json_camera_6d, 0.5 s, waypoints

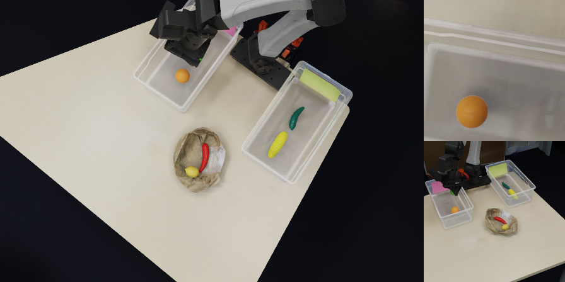R -46 -236 1028, -32 4 95, 42 -89 18, 38. Camera 1092, 0 -17 -99
{"arm": {"position": [-0.046, -0.236, 1.028], "rotation": [-0.851, -0.452, -0.268, 0.416, -0.891, 0.182], "gripper": 0.038}}

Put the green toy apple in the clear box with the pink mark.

{"arm": {"position": [-0.054, -0.263, 1.088], "rotation": [-0.792, -0.487, -0.369, 0.462, -0.872, 0.161], "gripper": 0.033}}
